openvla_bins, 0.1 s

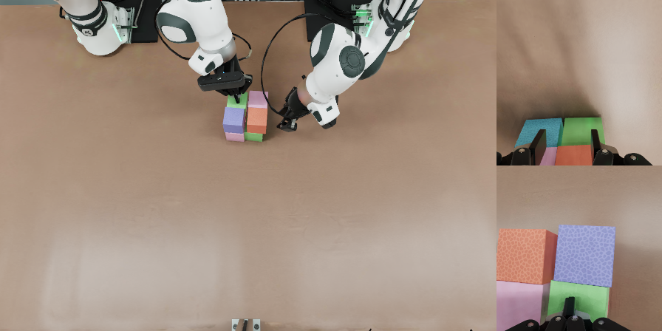R -33 -209 1031, 22 52 83, -97 7 21, 0. L 106 -146 1045, -35 25 90, -17 93 -33, 48. Camera 1034, -1 -33 -94

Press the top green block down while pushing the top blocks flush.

128 128 128 128 128 128 0 124 128 129 128 129 129 137
